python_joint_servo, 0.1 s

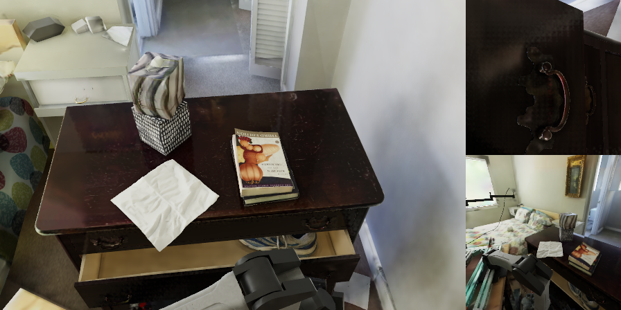R joints -46 169 80 47 -34 43, 410 -249 -209, 82 -5 -57, -55 -31 -78, 58. Camera -102 -276 860, 62 26 -74, 39 -92 0
arm.servo_j([-0.798, 2.952, 1.388, 0.815, -0.588, 0.747])
arm.gripper.move(0.058)

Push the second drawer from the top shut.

arm.servo_j([-0.698, 2.989, 1.449, 0.903, -0.543, 0.901])
arm.gripper.move(0.059)
